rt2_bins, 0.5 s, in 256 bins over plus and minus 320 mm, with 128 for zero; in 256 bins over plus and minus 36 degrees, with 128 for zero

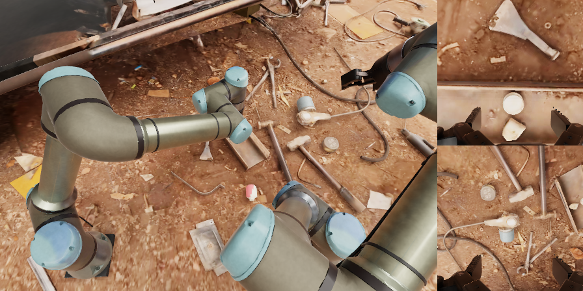R 369 -460 426, 46 0 -89, 2 100 1, 88. L 471 -120 71, 0 0 -100, 86 51 0, 87. Camera -126 -39 936, 52 -2 -86, -3 -100 0

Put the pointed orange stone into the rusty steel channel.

0 128 128 128 128 128 128 0 171 204 126 114 101 240 0
